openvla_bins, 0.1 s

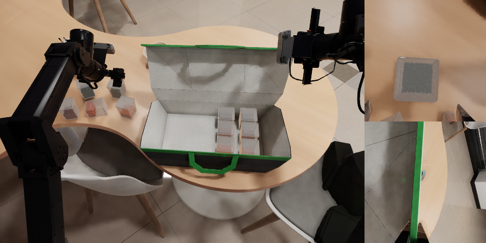R 279 -192 649, -41 -22 89, 3 -97 -23, 5. L -253 -141 842, 14 10 99, 98 14 -15, 75. Camera 704, -4 -57 -82

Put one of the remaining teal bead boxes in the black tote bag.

128 128 128 128 128 128 0 130 127 138 129 129 129 220
